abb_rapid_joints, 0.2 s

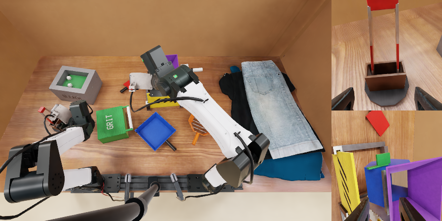R joints 39 92 96 -53 8 -61, 348 -5 289, 60 27 -75, 78 1 63, 29. L joints 7 81 25 13 -55 -33, 264 429 105, 29 87 -40, 94 -33 -5, 59. Camera -48 -50 805, 46 0 -89, 0 -100 0
T_ROB_R: MoveAbsJ [38.6,92.4,95.8,-53.4,8.4,-61.1], vmax, fine, tool0;
T_ROB_R: g_MoveTo 28.8;
T_ROB_L: MoveAbsJ [6.9,81.1,25.0,12.9,-55.0,-33.2], vmax, fine, tool0;
T_ROB_L: g_MoveTo 59.1;

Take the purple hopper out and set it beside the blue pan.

T_ROB_R: MoveAbsJ [38.1,87.4,91.4,-53.6,18.9,-65.7], vmax, fine, tool0;
T_ROB_R: g_MoveTo 28.6;
T_ROB_L: MoveAbsJ [6.5,79.9,25.6,12.7,-57.0,-33.9], vmax, fine, tool0;
T_ROB_L: g_MoveTo 59.6;
